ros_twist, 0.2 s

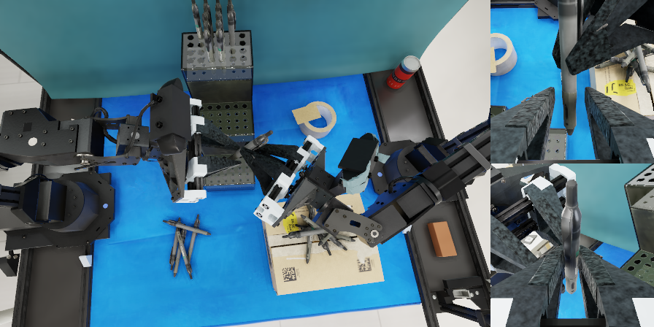R -8 -5 387, 67 74 3, 70 -62 -36, 8. L -5 22 363, -1 -87 -50, -100 2 -1, 22. Camera -146 18 779, 29 -3 -96, -11 -99 0

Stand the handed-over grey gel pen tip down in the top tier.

right_twist: {linear: {x: 0.003, y: 0.002, z: 0.001}, angular: {x: 0.01, y: 0.00, z: -0.02}}
right_gripper: {position: 0.000}
left_twist: {linear: {x: -0.005, y: 0.006, z: 0.008}, angular: {x: 0.00, y: 0.00, z: 0.00}}
left_gripper: {position: 0.023}
